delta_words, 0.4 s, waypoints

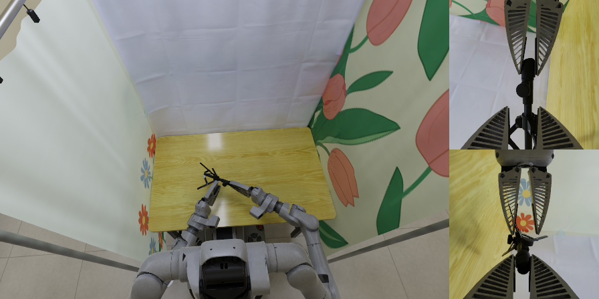R 15 1153 479, -83 15 53, -12 -99 9, 22. L -67 1158 475, 43 2 90, 18 98 -11, 40. Camera 1313, -2 86 51, 100 2 0

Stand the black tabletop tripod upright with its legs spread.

R left 2 up 6 away 1 tipaway 12 ccw 2 tipright 6 close 22 L right 7 away 1 tipnear 1 cw 1 tipright 2 open 1
